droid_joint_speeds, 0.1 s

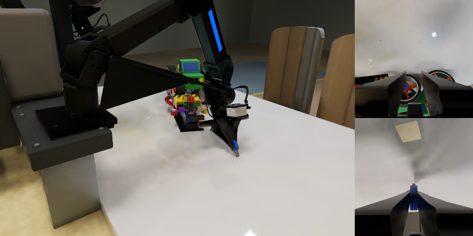R joints 9 156 99 -51 42 120, 383 -308 32, -17 -68 -72, 97 -25 0, 9. L joints 10 64 29 -28 6 34, 248 278 224, 43 0 -90, 41 89 19, 23. Camera -146 -737 383, 56 74 -37, 79 -61 0

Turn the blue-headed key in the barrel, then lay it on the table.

[-0.01, 0.01, 0.02, -0.01, 0.00, -0.01, 1.00, 0.00, 0.00, 0.00, 0.00, 0.00, 0.00, 0.74]
